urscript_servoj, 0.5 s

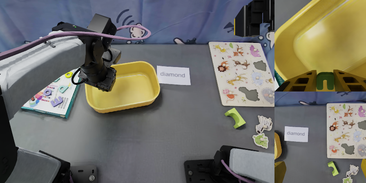R joints -12 76 97 -83 -6 -10, 273 -272 310, 47 0 -88, -1 -100 0, 94. L joints -24 89 60 -52 0 0, 268 109 85, 14 -7 -99, -41 -91 0, 21. Camera -25 33 625, 44 -5 -90, -5 -100 3
servoj([-0.2137, 1.3349, 1.6865, -1.4461, -0.0963, -0.1764]) # right
rq_move(0) # right
servoj([-0.4202, 1.5488, 1.0421, -0.9075, 0.0033, 0.0055]) # left
rq_move(199) # left

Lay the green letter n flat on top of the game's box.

servoj([-0.0799, 1.5211, 1.0829, -1.0015, 0.0349, 0.2805]) # left
rq_move(230) # left
